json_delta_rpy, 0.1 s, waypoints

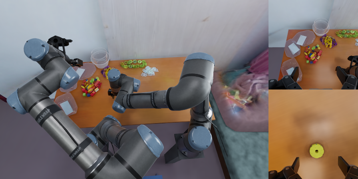R 352 144 59, -1 0 -100, -34 -94 0, 87. L 372 361 442, 49 1 -87, 0 -100 -1, 87. Camera -177 48 1079, 51 -2 -86, -6 -100 -2

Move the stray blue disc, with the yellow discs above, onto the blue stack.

{"right": {"position": {"x": -1.1, "y": 4.5, "z": 0.9}, "rotation": {"roll": 0.2, "pitch": -0.2, "yaw": -0.2}}}
